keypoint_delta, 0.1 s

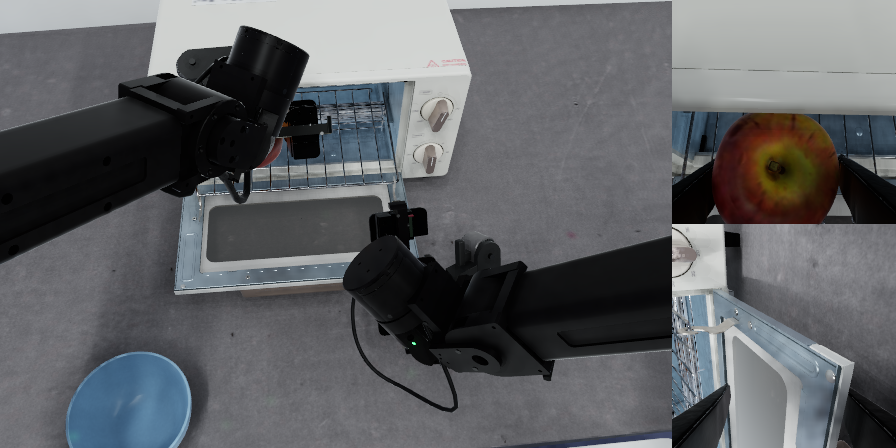R 62 556 347, -13 60 79, 10 80 -59, 65. L -95 465 455, -7 70 72, 99 -1 11, 68. Camera 605, 0 82 58, 100 0 0

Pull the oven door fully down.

R500500500500497503501504497 L500512513459503494539500504
